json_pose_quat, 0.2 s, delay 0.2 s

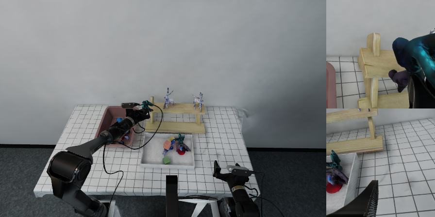R 169 -307 148, 92 -5 -38, -10 -99 -11, 100. L 451 98 229, 81 -47 -34, -35 -86 37, 11. Camera -103 14 882, 66 -2 -76, -2 -100 1
{"right": {"position": [0.169, -0.307, 0.148], "rotation": [0.020, -0.828, 0.071, -0.555], "gripper": 0.100}, "left": {"position": [0.451, 0.098, 0.229], "rotation": [0.259, 0.816, -0.050, 0.515], "gripper": 0.011}}

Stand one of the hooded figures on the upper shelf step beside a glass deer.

{"left": {"position": [0.436, 0.065, 0.226], "rotation": [0.244, 0.678, -0.270, 0.638], "gripper": 0.000}}
